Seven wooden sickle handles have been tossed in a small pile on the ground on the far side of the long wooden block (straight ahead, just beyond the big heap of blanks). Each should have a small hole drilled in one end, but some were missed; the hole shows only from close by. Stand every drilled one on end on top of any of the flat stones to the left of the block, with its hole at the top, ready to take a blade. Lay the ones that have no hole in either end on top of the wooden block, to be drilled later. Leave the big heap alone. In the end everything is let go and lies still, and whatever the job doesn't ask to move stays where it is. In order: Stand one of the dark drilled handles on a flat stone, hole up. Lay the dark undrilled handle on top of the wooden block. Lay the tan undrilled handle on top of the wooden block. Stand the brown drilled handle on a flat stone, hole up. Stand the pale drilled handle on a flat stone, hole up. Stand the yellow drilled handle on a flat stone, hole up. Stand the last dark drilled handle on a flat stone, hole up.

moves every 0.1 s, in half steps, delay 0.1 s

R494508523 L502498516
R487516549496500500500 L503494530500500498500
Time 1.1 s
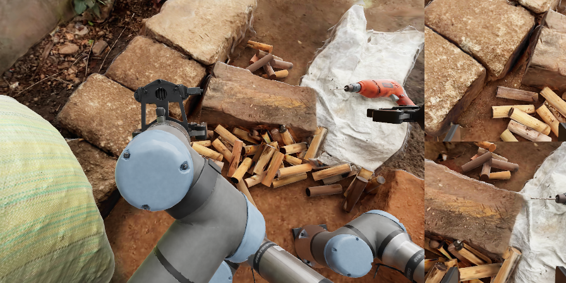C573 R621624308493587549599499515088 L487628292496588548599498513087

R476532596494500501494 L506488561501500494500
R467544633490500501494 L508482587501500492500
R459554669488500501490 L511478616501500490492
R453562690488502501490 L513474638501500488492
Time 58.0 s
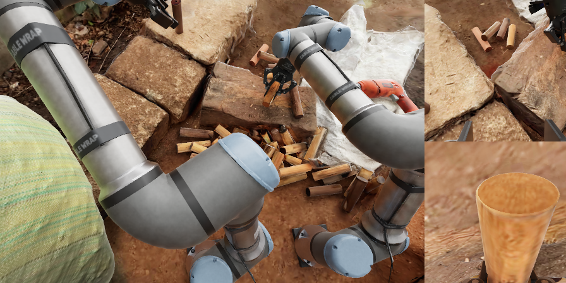C573 R574698354470576442589500454034 L478625373552582526545499411067

R500510498 L440484480
R500508498 L463490488
R502508498 L478494494
R502506498 L488496497
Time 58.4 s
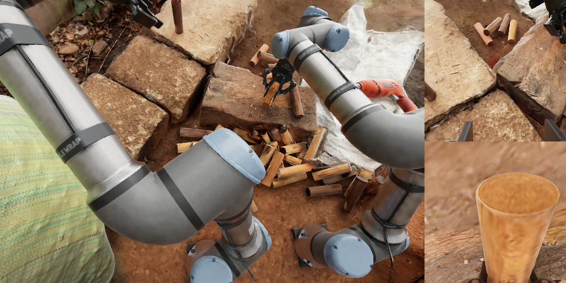C573 R573698354471576442589500455034 L471623370551582526545500411067

R502506498 L494498497
R502506500 L496498498
R502504500
R500504500
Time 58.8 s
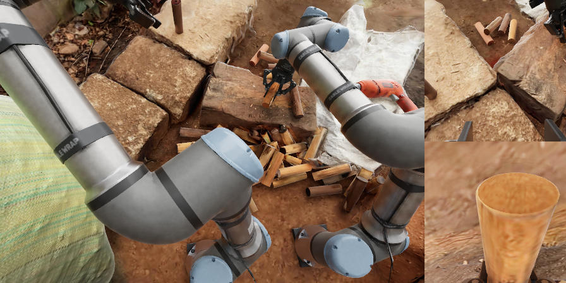C573 R574699354471576442589500455034 L471623370551582526545500411067

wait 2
R500504500
R500506500
R500508500
R500510500
R500508500
R500508500
R500508500
R500510498
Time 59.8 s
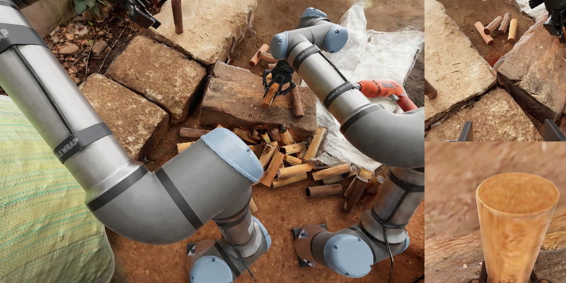C573 R574700354471576442589500455034 L471623370551582526545500411067

R502510498
R500510498
R500510500
R500510500
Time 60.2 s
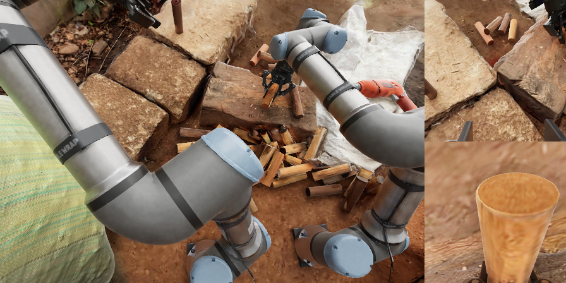C573 R574701354471576442589500455034 L471623370551582526545500411067

R500510500
R500510500
R500510500
R500510500
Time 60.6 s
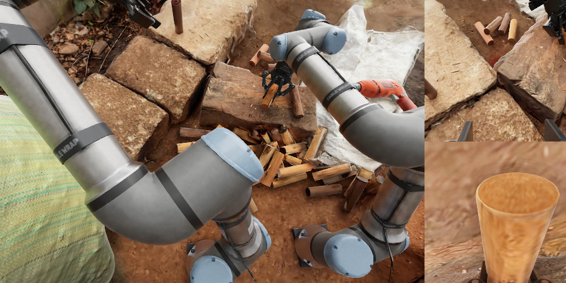C573 R574702354471576442589500455034 L471623370551582526545500411067

R500510500
R500510498
R502510498
R502510498
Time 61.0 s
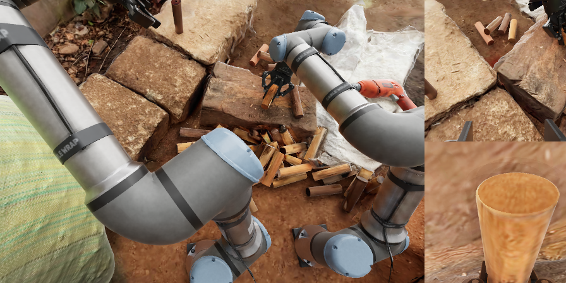C573 R574703354471576442589500455034 L471623370551582526545500411067

R500508500
R500500500
hold
R500498500
R500496498
hold
R500496500500500500522
R500496500500500500522
